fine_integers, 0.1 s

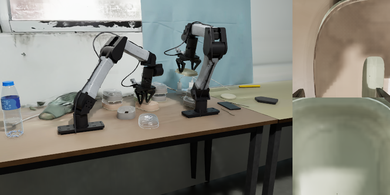R 189 -325 210, 27 1 -96, 18 -98 4, 88. L 203 -64 47, 14 10 -99, 42 -91 -3, 52. Camera -1132 434 429, 90 -35 -25, -36 -93 0
18910,-32544,20955,30841,2916,4187,8821,20338,-6385,4717,-29965,-6509,-2444,5180

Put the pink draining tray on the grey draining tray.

18905,-32542,20950,30850,2916,4157,8370,20233,-6181,3014,-29659,-6258,-2246,5106
